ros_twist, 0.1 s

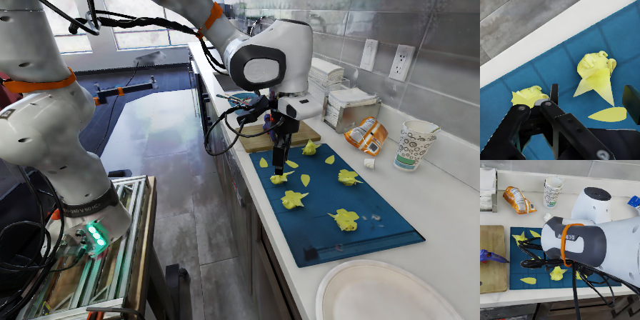R 507 -36 75, -1 0 -100, 53 85 -1, 69. Camera 289 -535 451, 17 82 -55, 97 -22 -4

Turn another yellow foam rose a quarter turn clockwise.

twist: {linear: {x: -0.001, y: 0.024, z: -0.003}, angular: {x: 0.01, y: 0.00, z: -0.23}}
gripper: {position: 0.068}
